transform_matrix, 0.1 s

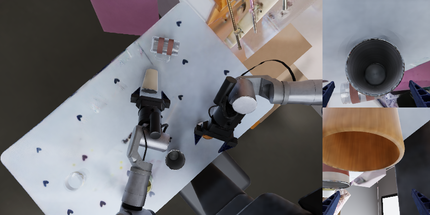R 193 -119 143, -34 58 -75, -86 -50 0, 97. L 527 -94 70, 51 -39 -77, 75 64 17, 100. Camera 407 -54 930, 4 -3 -100, -65 -76 0
right matrix: 0.377 -0.863 -0.336 0.193 -0.643 -0.505 0.576 -0.119 -0.666 -0.001 -0.746 0.143; gripper: 0.097
left matrix: -0.427 0.746 0.511 0.527 0.660 0.643 -0.389 -0.094 -0.619 0.171 -0.767 0.070; gripper: 0.100

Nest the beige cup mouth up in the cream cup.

right matrix: 0.378 -0.863 -0.336 0.193 -0.643 -0.506 0.575 -0.119 -0.666 -0.001 -0.746 0.143; gripper: 0.098
left matrix: -0.435 0.745 0.506 0.537 0.664 0.645 -0.379 -0.093 -0.609 0.171 -0.775 0.055
